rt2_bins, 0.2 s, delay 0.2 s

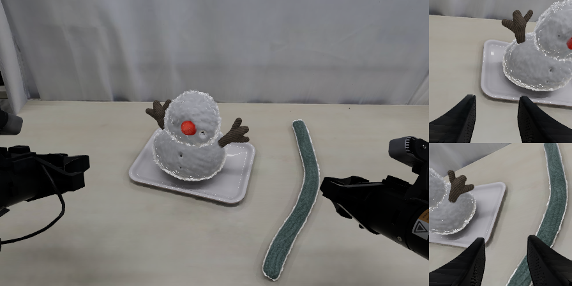R 291 -200 163, 81 30 -50, 5 -90 -44, 34. L 325 214 168, 82 -33 -47, -27 -94 20, 35. Camera 5 -2 498, 75 -2 -66, 1 -100 3

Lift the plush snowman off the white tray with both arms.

0 144 145 123 142 135 128 167 147 119 123 119 134 117 168
